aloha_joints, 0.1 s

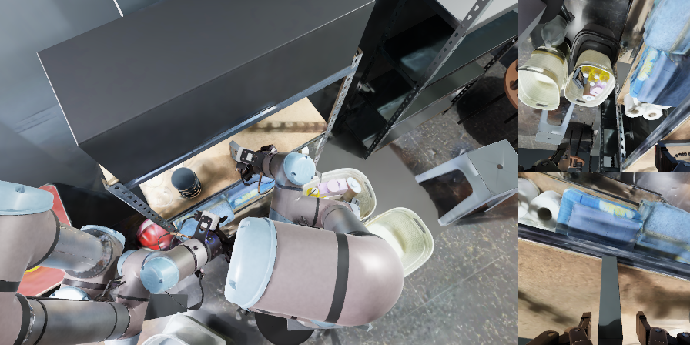R joints 77 -87 150 -175 -59 -51, 433 -129 86, 44 43 -79, -70 71 0, 50. L joints -11 -83 160 -200 -56 -41, 209 -87 92, 47 -56 -69, 77 64 0, 88. Camera 14 -145 1057, 36 -2 -93, -5 -100 0
[-0.199, -1.446, 2.793, -3.484, -0.974, -0.709, 1.00, 1.339, -1.522, 2.614, -3.048, -1.022, -0.895, 0.57]

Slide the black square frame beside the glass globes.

[-0.199, -1.446, 2.793, -3.484, -0.974, -0.709, 1.00, 1.245, -1.395, 2.704, -3.297, -0.880, -0.946, 0.58]
